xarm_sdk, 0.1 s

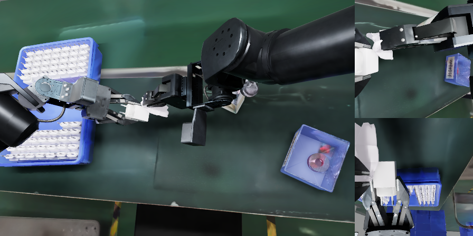R 360 -9 196, 0 87 -49, 0 49 87, 9. L 333 39 182, 0 -68 -73, -99 11 -10, 36. Camera 160 -194 715, 28 20 -94, 5 -98 -19
right.set_servo_cartesian([359.5, -9.1, 196.3, 119.1, 0.0, 180.0])
right.set_gripper_position(73)
left.set_servo_cartesian([333.2, 39.1, 181.8, -172.1, -42.4, -101.6])
left.set_gripper_position(289)

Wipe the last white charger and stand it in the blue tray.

right.set_servo_cartesian([354.1, -22.0, 200.6, 119.6, 0.0, 179.7])
right.set_gripper_position(0)
left.set_servo_cartesian([335.2, 45.8, 177.2, -153.1, -33.9, -132.1])
left.set_gripper_position(0)
